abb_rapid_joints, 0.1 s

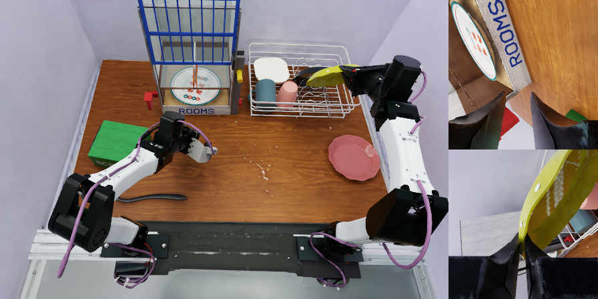R joints -10 82 77 -15 -15 77, 450 -306 332, 94 8 -33, -31 -17 -94, 4. L joints -25 78 41 -4 0 93, 364 182 110, 69 -31 -65, -58 30 -76, 29. Camera -168 68 934, 49 -3 -87, 1 -100 5
T_ROB_R: MoveAbsJ [-9.9,82.1,77.2,-15.2,-14.5,77.1], vmax, fine, tool0;
T_ROB_R: g_MoveTo 4.4;
T_ROB_L: MoveAbsJ [-24.9,78.1,41.4,-4.4,-0.4,92.6], vmax, fine, tool0;
T_ROB_L: g_MoveTo 28.8;

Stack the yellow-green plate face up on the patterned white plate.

T_ROB_R: MoveAbsJ [-8.4,75.5,73.0,-20.2,-21.7,47.0], vmax, fine, tool0;
T_ROB_R: g_MoveTo 0.0;
T_ROB_L: MoveAbsJ [-28.8,69.6,46.1,-26.1,1.7,96.1], vmax, fine, tool0;
T_ROB_L: g_MoveTo 29.5;
